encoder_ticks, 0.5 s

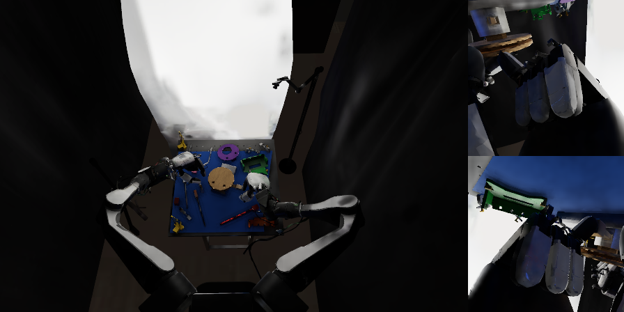R joints -36 -63 41 79 55 -102, 393 -67 44, 14 85 -51, -97 21 9, 24, tips 47 99 66, 49 49 71, 27 75 4, 40 74 -11, 54 71 -26. L joints 44 -71 99 40 -60 -17, 450 118 78, -56 -79 -24, 73 -61 30, 20, tips 31 -97 70, 28 -54 73, 13 -73 13, 26 -76 -3, 41 -77 -15. Camera -139 -24 1206, 53 0 -85, 0 -100 0
1642,1330,2511,2949,2671,886,24,47,99,66,49,49,71,27,75,4,40,74,-11,54,71,-26,2552,1245,3171,2500,1368,1852,20,31,-97,70,28,-54,73,13,-73,13,26,-76,-3,41,-77,-15

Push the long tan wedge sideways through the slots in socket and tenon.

1643,1323,2513,2949,2671,888,30,47,99,66,49,49,71,27,75,4,40,74,-11,54,71,-26,2552,1245,3171,2500,1368,1852,23,31,-97,70,28,-54,72,13,-73,13,26,-76,-3,41,-77,-15
